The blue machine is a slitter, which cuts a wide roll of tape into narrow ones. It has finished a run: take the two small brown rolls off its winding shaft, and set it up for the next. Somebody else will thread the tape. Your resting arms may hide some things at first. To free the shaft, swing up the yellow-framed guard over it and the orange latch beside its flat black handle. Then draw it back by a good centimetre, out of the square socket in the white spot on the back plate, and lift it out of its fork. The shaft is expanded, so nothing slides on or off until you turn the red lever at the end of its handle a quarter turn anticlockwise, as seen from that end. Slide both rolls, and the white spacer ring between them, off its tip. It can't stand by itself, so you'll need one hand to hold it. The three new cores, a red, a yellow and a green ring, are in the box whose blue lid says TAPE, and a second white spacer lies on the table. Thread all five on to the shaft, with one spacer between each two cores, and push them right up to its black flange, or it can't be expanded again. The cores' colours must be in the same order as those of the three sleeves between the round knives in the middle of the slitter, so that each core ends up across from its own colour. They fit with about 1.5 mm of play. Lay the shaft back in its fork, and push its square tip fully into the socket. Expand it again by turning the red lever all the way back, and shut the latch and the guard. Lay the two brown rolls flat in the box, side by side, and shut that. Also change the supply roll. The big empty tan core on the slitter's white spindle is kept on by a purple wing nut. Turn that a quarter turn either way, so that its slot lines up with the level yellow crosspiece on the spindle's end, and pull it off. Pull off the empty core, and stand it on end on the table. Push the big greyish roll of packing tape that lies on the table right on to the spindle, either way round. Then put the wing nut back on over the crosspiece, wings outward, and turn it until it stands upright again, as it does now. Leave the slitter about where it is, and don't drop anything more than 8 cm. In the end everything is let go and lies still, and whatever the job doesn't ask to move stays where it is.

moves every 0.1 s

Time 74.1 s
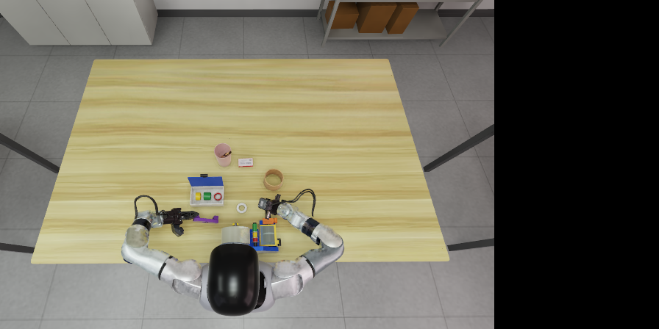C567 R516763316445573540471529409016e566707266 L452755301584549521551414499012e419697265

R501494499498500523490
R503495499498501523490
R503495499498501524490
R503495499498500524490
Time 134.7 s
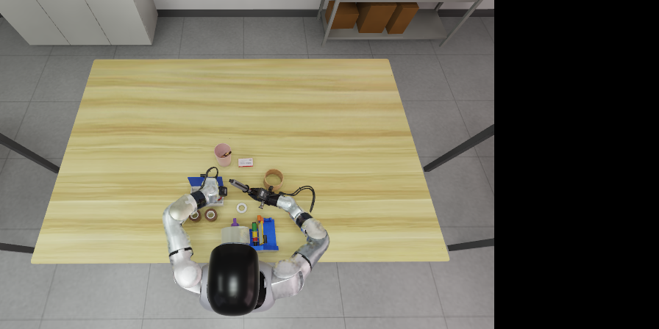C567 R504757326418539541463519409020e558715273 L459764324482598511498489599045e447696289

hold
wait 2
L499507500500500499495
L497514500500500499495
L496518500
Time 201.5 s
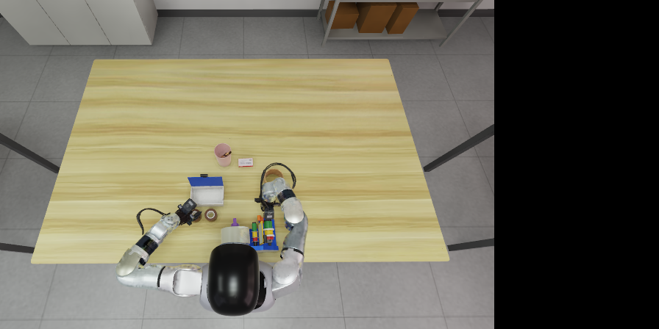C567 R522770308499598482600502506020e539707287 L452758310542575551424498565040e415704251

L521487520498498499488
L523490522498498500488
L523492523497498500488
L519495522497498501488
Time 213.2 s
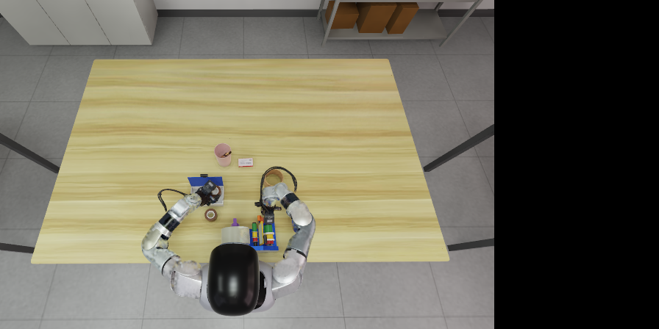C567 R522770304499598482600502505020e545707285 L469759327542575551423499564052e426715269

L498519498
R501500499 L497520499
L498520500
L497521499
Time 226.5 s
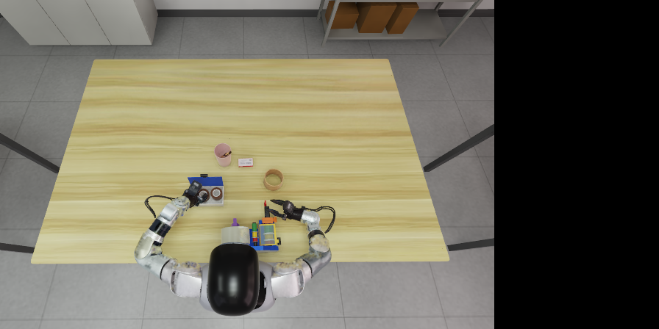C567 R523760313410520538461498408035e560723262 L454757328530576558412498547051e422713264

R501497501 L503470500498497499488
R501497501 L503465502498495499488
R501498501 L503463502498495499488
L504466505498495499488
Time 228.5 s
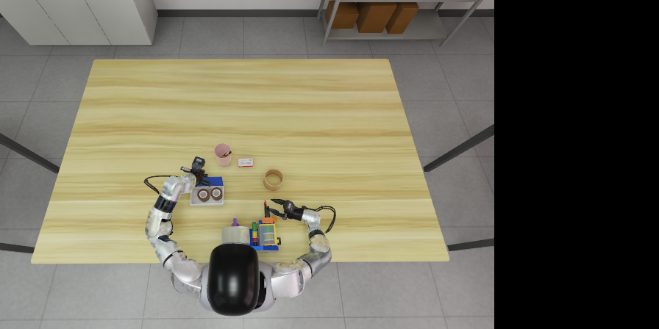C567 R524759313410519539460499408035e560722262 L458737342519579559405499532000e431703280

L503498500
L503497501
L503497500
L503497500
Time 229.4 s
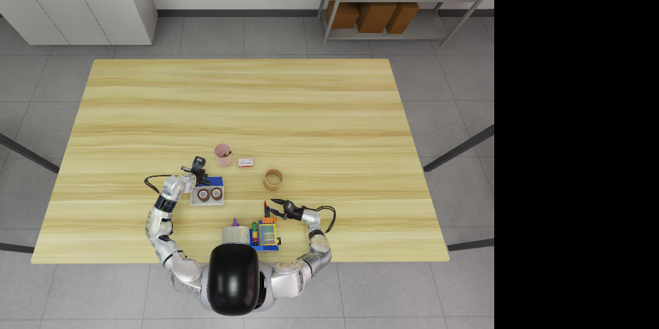C567 R524759313410519539461499408035e560722262 L459736342520578559406500533000e431703280

R492501503
R489503504
R488505502
R487505502
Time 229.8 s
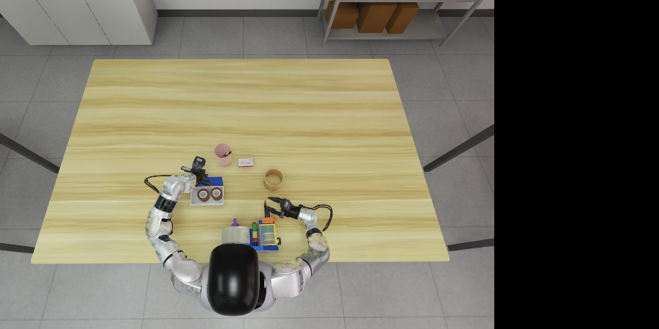C567 R520759315410518540459500409035e559723263 L459736342520578559406500533000e431703280

R488505502
R491505500499499499492
R495504499499499499492
R498503498500499499484
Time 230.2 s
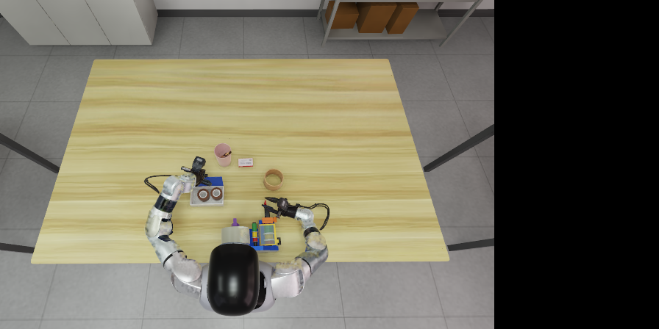C567 R518759316410518540460500409025e558723264 L459736342520578559406500533000e431703280

R499503498500499499484
R499503498500499499486
R500502498499499499489
R500502498499499499493
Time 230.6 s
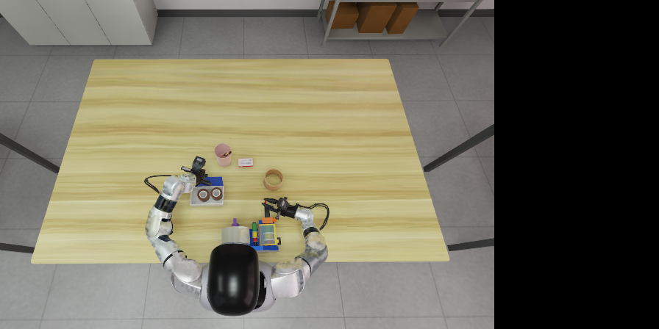C567 R518760316410518539460500408016e558723264 L459736342520578559406500533000e431703280

R500502498499499499493
R499503499500500491493 L503511509
R497504499500500483490 L506521519
R494504498500499479490 L502525522
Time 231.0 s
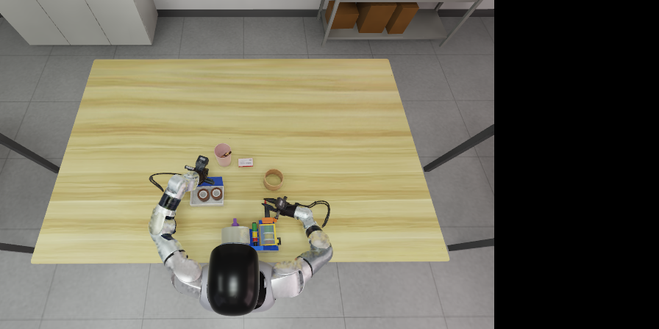C567 R517760316413529539461506408016e562718265 L462740345522579558406502534000e433704281

R495505497500500478490 L498523519
R495505497500500478490 L495516500
R495505497500501478490 L494508484
R496506498500501477490 L496503468
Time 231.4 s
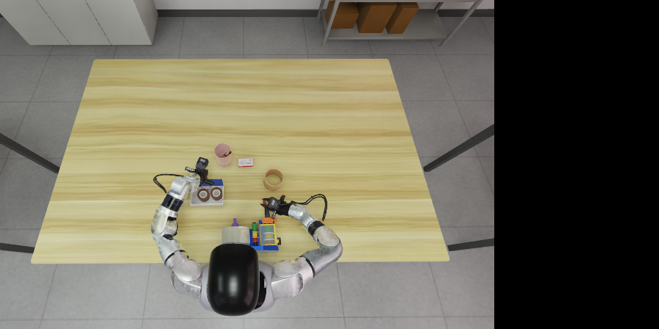C567 R516761316424552539464517408016e566709266 L460746344519579559405499531000e433707280

R497506498500500477490 L503501462
R497506498500500478490 L504504461
R498506498501500478490 L505508461
R499505498500500485490 L505505474
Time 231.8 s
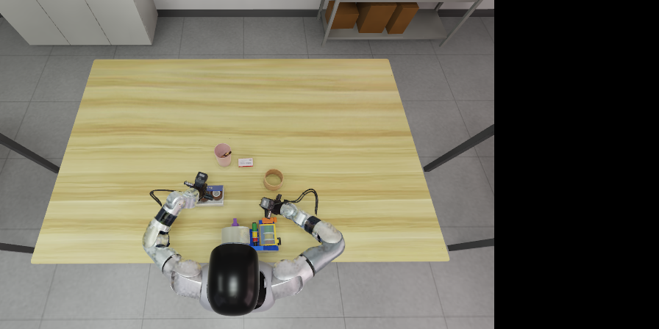C567 R515763316440569540470526408016e566703269 L460749330519579558405499532000e426713271

R500505498500501485490 L505510479
R500505498500500482490 L503519478
R500504498500500485490 L500518481
R501505497500500486490 L500518489
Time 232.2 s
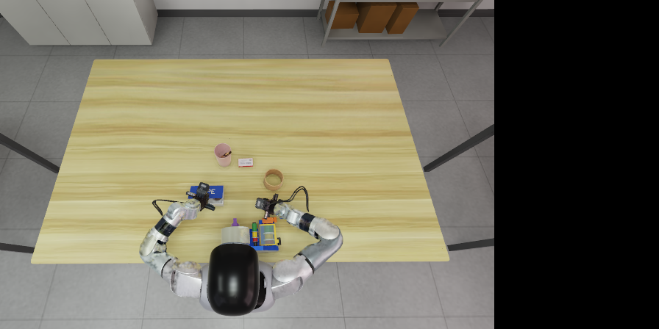C567 R515764316453578540475532409016e564701273 L462755323521579558406501533000e424717265

R501505498500501486490e493502508 L499522492
R501505498500501485490 L499527490
R501504498500501486490 L496523493
R501504498499501486490 L492518496
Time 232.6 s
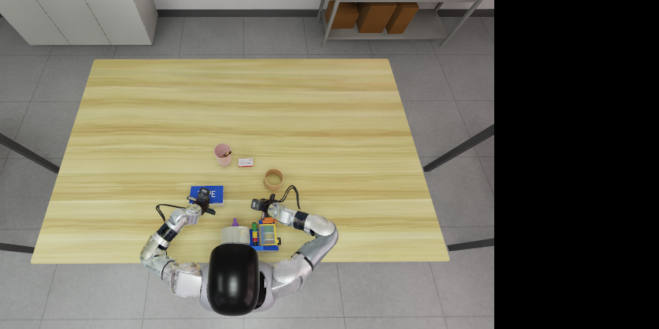C567 R515765316467585542481538409016e561701276 L461762321521578559405501533000e424720262

R501503498499501488490 L490516498
R502503498499501490490 L489514498
R501502498499501494490 L491511498
R502503498499501489490 L494508497
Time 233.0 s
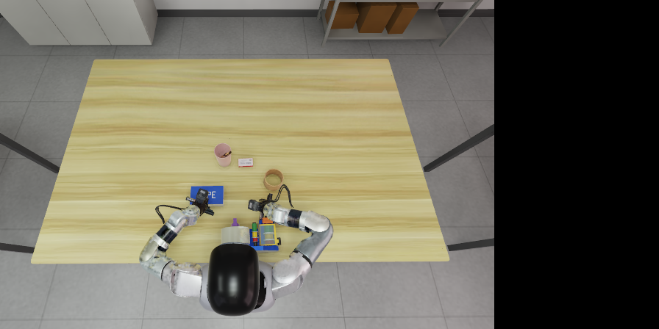C567 R515766316477588542486540409016e556701279 L460765321522577560406501533000e423720260

R501504498500501483490 L495507496
R503505498500501478490 L495507495498500503500
R504505498500502477490 L496506495498500502500
R505505498500502477490 L496507495
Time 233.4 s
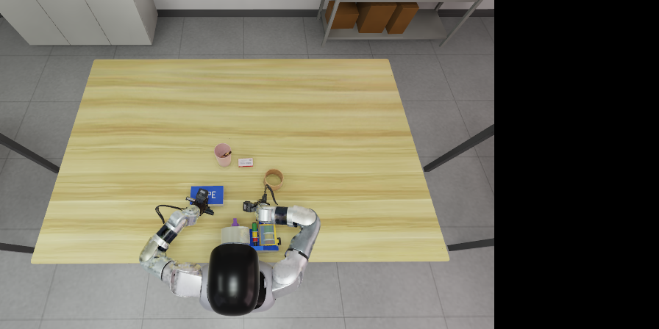C567 R514767316499590544497544410016e547703285 L460765322522577560406501533000e423720260

R506505498499502477490 L496506495
R506505498499502477490 L496506495498500502500
R506504498500502477490 L497505496
R505502499500502485520 L497505496
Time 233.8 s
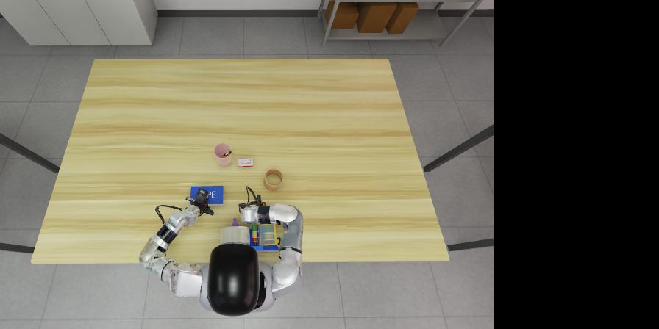C567 R515769316523587544508544410019e535706288 L460765322522576561406501533000e423720260

R504501498499502493520 L497505496
R502500499499502499514 L497505496
L497505496
R497500500 L497505496
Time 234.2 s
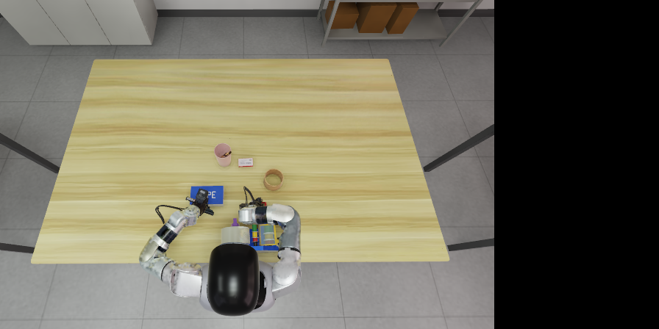C567 R517769315527586543509543410035e533707288 L460765322522576561406501533000e423720260

R497499500 L497505496
R497499500 L497504496
R497499500 L497504496
R498499501 L498504496
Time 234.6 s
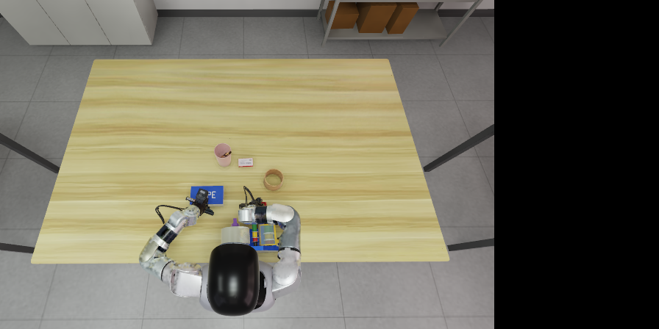C567 R516769315527586543508542410035e533707288 L460765322522576561406501533000e423720260

L497505496
L497505496
L498504496
L498504496
L498504496
L498504496
L498504496
L498504496
L498504496
L498504496
L498504496
R500493500500499508500 L497496494498500501514
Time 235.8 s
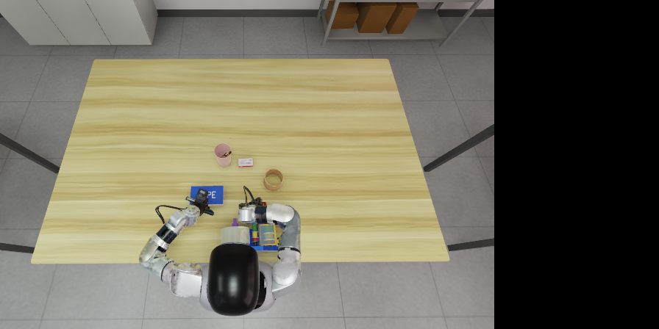C567 R516769315526586543507543410035e534706288 L459765321521577561406500533002e423720260

R500486500499499516500 L496488491498500501508
R495481498499499522500 L498480490498500500509
R491480497499498524500 L504472493500501497500
R499479496498497524500e541473485 L498467498505500495510
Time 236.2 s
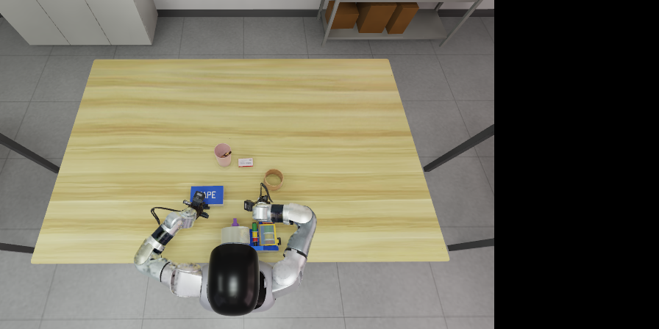C567 R519762316507590542496543410035e547700285 L455761316517581556405497533014e420716258

R506476497497494524500e545469476 L490467498506499494507
R515479494497492522500 L485469500508499494510
R520483493497490520500 L485468504509499493507
R516487495498490515500 L489473506509499494500
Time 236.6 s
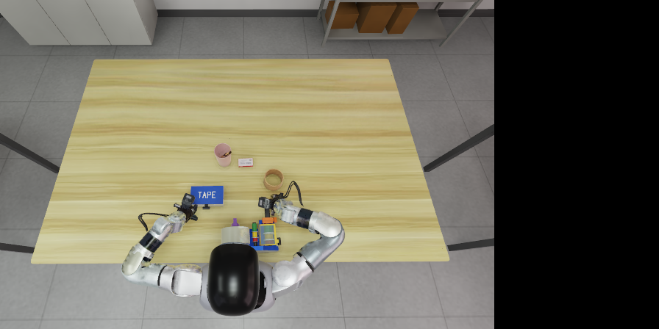C567 R527755315482590539488537408035e563690273 L446756313516580559405497530024e415709251

R517487496498489514500 L488473507510499495507
R520488496497491514500 L488474507510499495507
R524488498498493513500 L487474508510499496500
R512492498499494509500 L495476511509500496500
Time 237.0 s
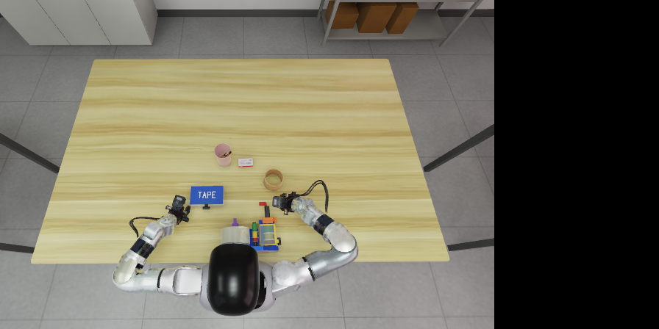C567 R535750314465587534490533406035e569687263 L440752311516577562404499527031e413703246

R511493499500495507500 L497478511509501496507
R512494499499496506500 L496481509508500497507
R515494500499497506500 L493482508507499498500
R512494500499498505500 L495481510508500497500
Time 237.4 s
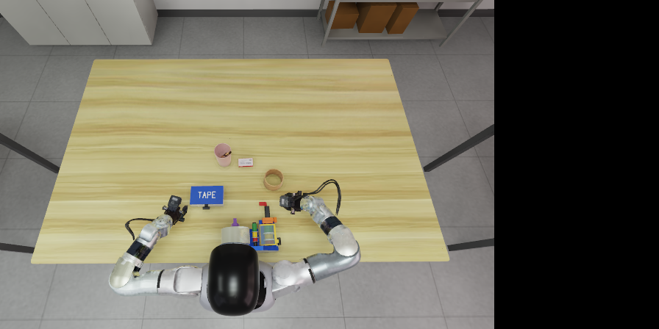C567 R539748313457585531492531405035e570687261 L437749311517575564404499526037e413700243

R510495500500499505500 L496483510507500497500
R509495500500499504500 L497484510507500498500
R508495500500500505500 L497483510507500498500
R508494501500500505500 L497485508507500498500
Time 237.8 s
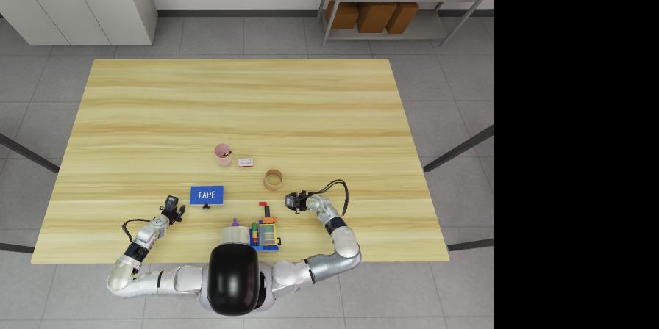C567 R542747313453583529493530405035e571687260 L435748311517574565403500526037e413698242

R508494501499500505500 L497484508507500498500
R506495501500500503500 L500485509507500499500
R503497501 L502486510506501499500
L502488510505501499500
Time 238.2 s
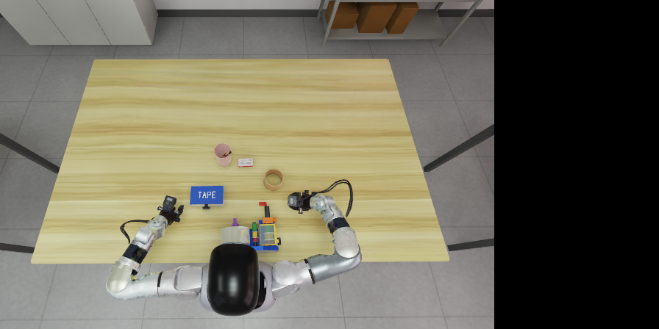C567 R543746313450582528494529405035e571687259 L434747311517573566403500525037e413698241

R501499501 L502489509505501499500
R501499501 L502490507505500498500
R501499501 L503490507505501498500
R501499502 L502491507504500499500
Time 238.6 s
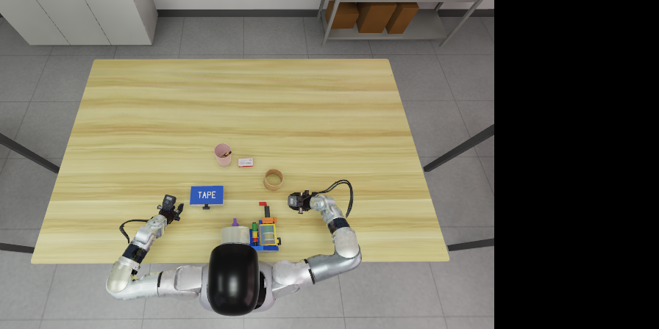C567 R543746313450582528493529405035e571687259 L434745312518571568403500526037e413697241

R501499501 L501495504
L501498502
hold
hold
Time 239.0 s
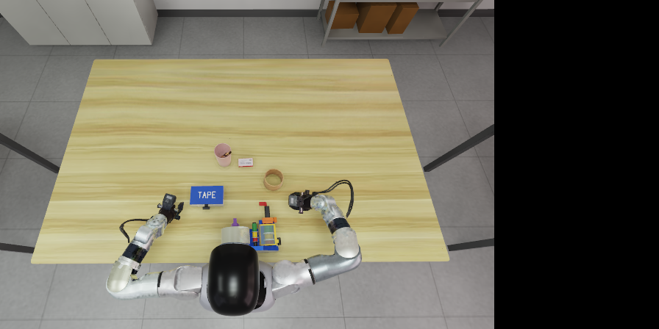C567 R543746313450582529492529405035e571687259 L434744313518570569403499526037e413697241

hold
hold
hold
hold
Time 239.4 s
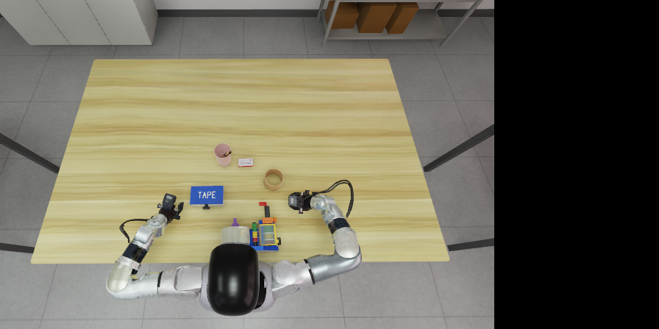C567 R543746313450582529492529405035e571687259 L434744313518570569403499526037e413697241

hold
hold
hold
hold
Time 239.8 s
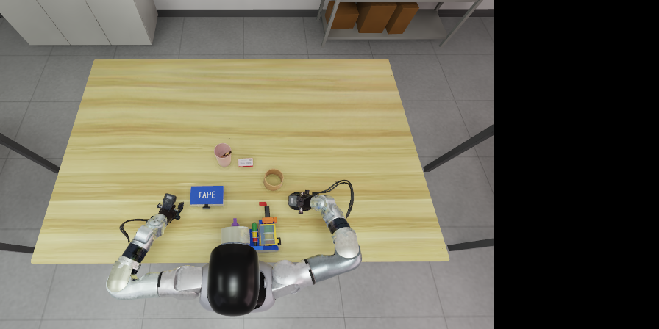C567 R543746313450582529492529405035e571687259 L434744313518570569403499526037e413697241

hold
hold
hold
hold
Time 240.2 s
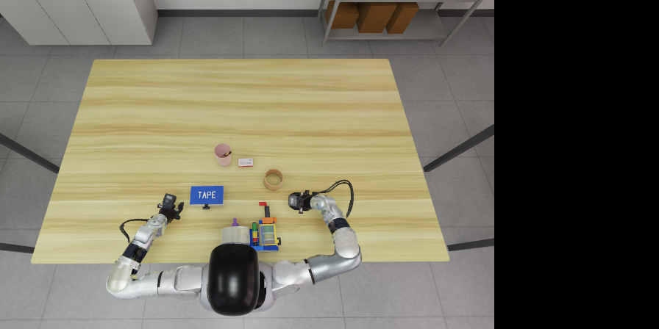C567 R543746313450582529492529405035e571687259 L434744313518570569403499526037e413697241

done
